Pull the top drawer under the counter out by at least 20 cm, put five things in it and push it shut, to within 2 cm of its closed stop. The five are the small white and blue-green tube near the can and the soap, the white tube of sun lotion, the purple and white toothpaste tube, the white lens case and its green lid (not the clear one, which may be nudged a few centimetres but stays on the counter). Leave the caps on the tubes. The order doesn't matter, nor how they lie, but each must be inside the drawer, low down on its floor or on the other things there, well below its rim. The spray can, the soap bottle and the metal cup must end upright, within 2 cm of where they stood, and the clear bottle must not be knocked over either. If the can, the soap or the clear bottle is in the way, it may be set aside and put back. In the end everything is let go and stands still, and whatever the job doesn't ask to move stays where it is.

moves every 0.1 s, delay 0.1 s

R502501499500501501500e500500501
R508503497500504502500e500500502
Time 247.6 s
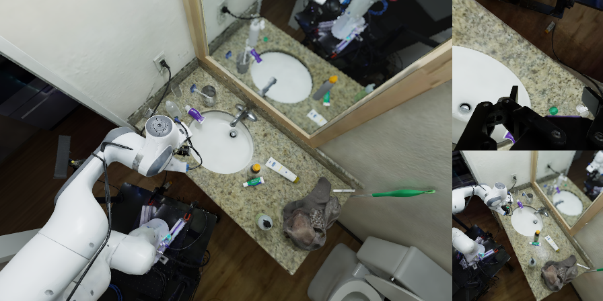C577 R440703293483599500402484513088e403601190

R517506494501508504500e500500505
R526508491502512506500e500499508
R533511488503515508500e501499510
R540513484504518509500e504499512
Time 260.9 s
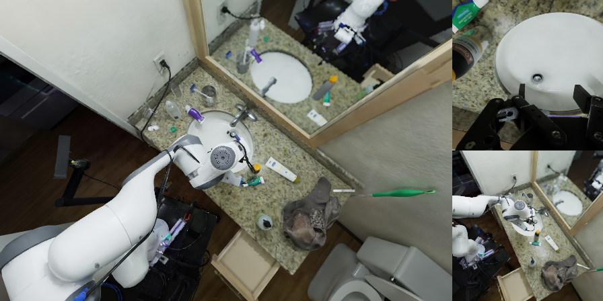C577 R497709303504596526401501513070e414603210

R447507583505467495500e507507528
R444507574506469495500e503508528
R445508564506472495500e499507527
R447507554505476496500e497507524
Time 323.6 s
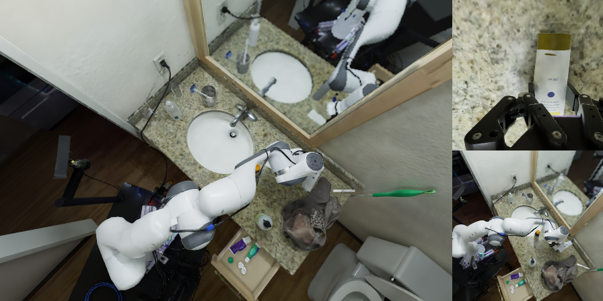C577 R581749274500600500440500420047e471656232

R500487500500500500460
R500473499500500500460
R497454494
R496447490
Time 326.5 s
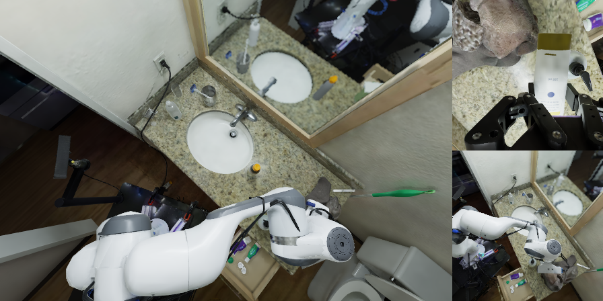C577 R561695217500600500403500476047e442612209

R487499470500513500490
R486499470500513500490
R487500469499513499490
R486501469499513500490
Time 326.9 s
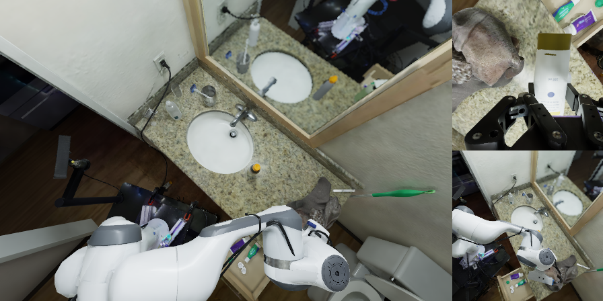C577 R555695203500600500400500496047e437609205

R486501469500513500490
R487501470500512500490
R486501469500512499490
R485502470500512500490
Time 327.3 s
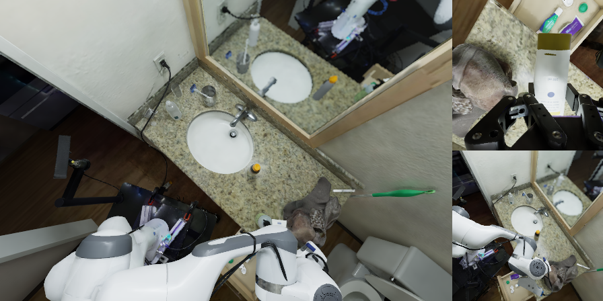C577 R549695190500600500401500515047e432607200

R486502470500511500490
R486502470499511500490
R486502470499512500490
R485502470500512500490
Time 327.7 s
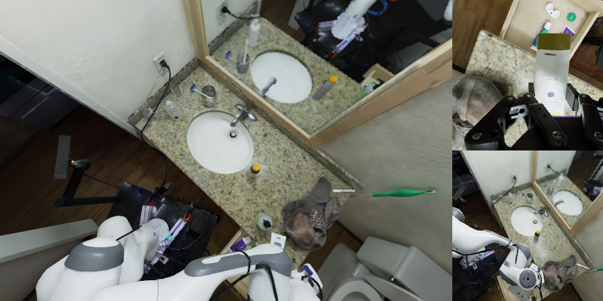C577 R544696178499600500405499530047e428605197

R486502470500511499490
R486503470500511499490
R486504471500511500490
R487505471500512500490
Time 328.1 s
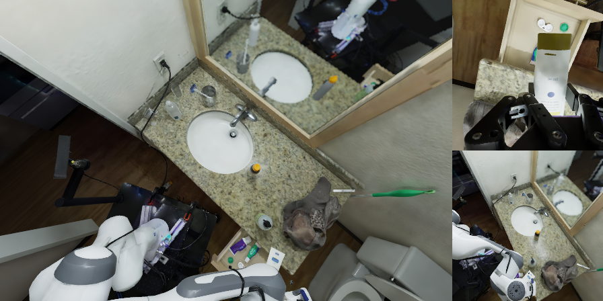C577 R537698163500600501413500548047e424604193

R487506472499514500490
R489514476499513500490
R492522478500511500490
R496524481500510500490
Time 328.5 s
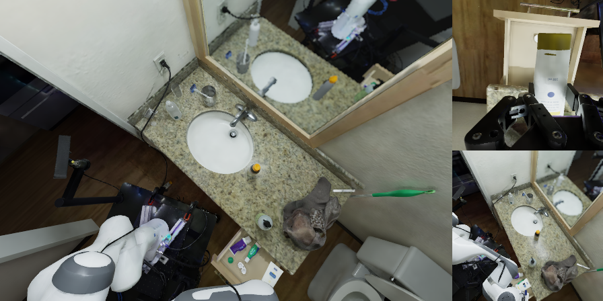C577 R532703152500600500424500564047e424604192

R500528485500505500490
R502530491
R502534492
R504534493
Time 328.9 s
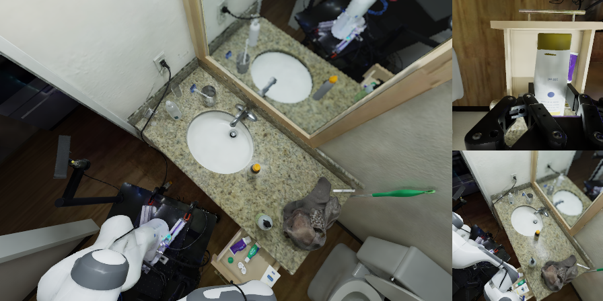C577 R531716147499600500426499568047e430606193

R505532495
R506533497
R506534498
R507534499
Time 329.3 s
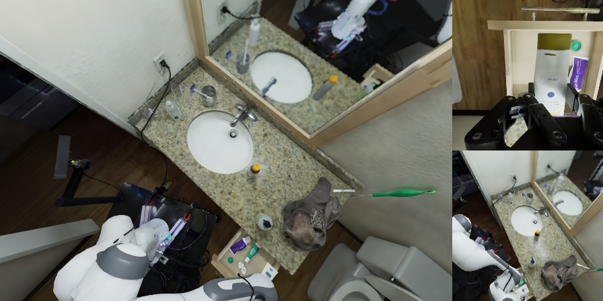C577 R533730145499600500426499568047e439610194

R507533499
R507534498
R507534498
R507533498
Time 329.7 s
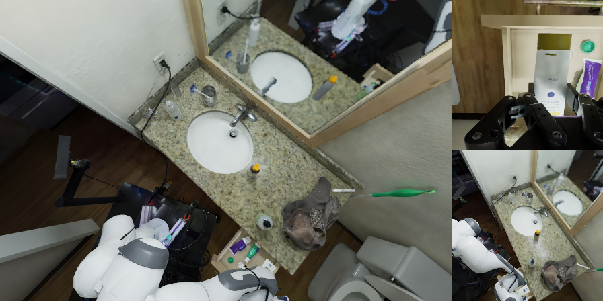C577 R535745145499600500426499568047e449616196

R507533499
R507534498
R507534498
R506531499
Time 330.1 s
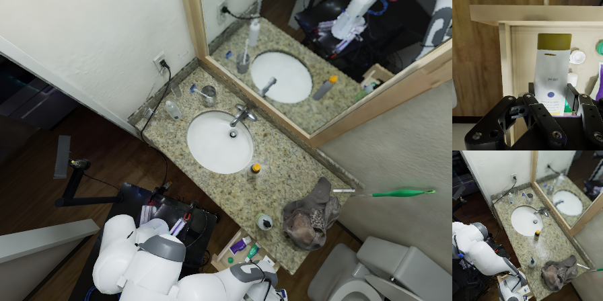C577 R537759144499600500426499568047e458623196

R505524500
R503519500
R503515499
R503513500
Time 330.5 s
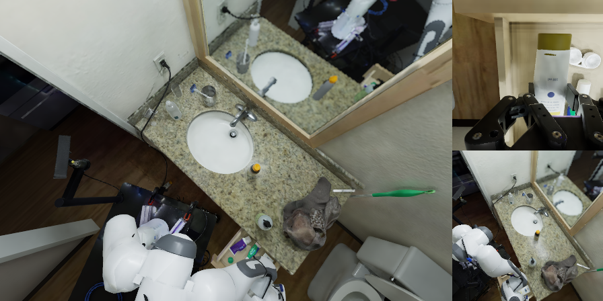C577 R538768143499600500426499568047e463628195

R502510500
R501509500
R501508500
R502508501
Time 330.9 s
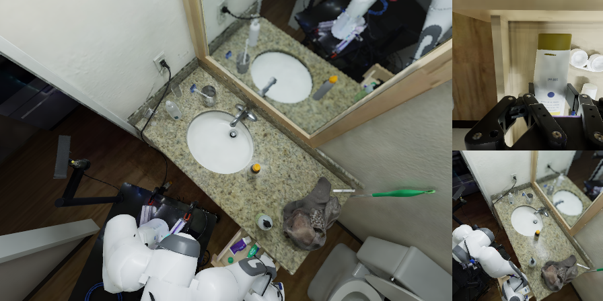C577 R538771143499600500426499568047e465630195

R502508501
R501508500
R501505499
R502502500
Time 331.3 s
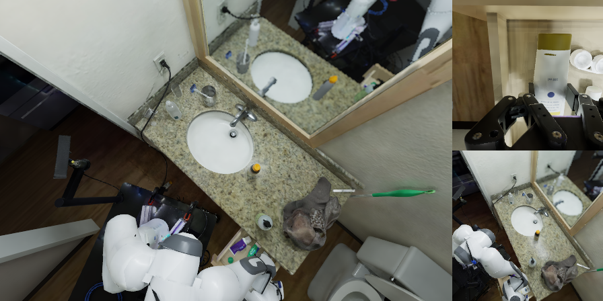C577 R538775143499600500426500568047e466632194

R502500501
hold
hold
hold
R500501501500500500514
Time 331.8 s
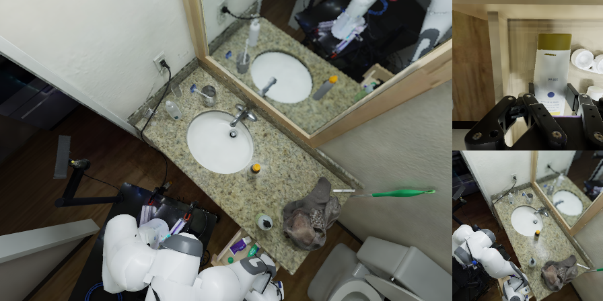C577 R538774143499600500426500568047e466632194

R500501500500500500511
R500489500500500500511
R500476500500500499505
R496458498
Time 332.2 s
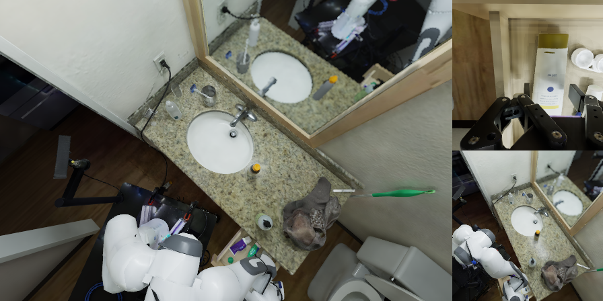C577 R539770143501600500426500568058e464629194

R491451495
R486457488
R482465484
R485483487
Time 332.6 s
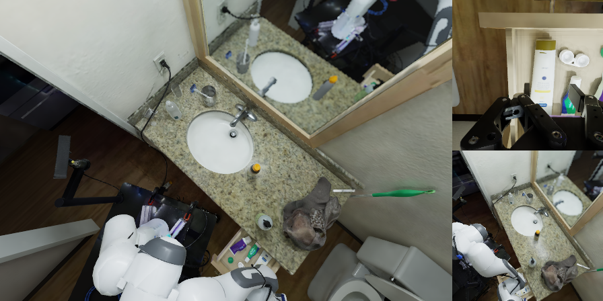C577 R534752139501600500426500568058e455620194

R492492494
R498500499
hold
hold
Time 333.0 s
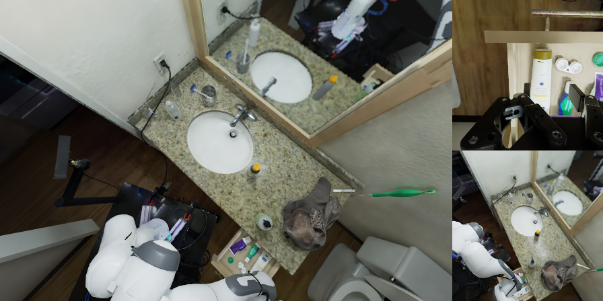C577 R532750137500600500426500568058e452618194

hold
hold
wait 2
R488500492
R475500483
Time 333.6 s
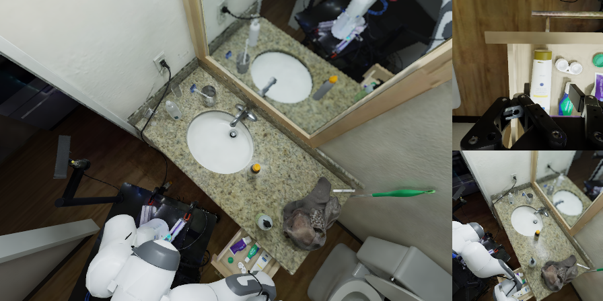C577 R531750136500600500426500568058e451618193

R477499485
R479498487
R478500486
R471501481
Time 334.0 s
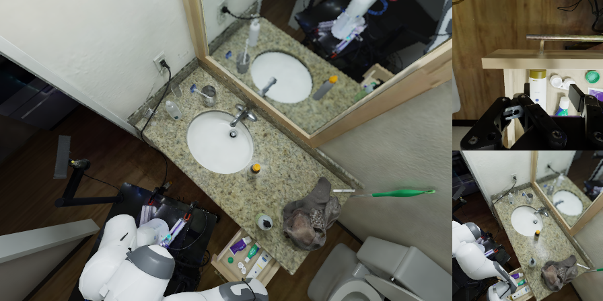C577 R521750129500600500427500568058e448615191

R472501481500500500494
R473503483500500500494
R474506483500499500495
R477514485
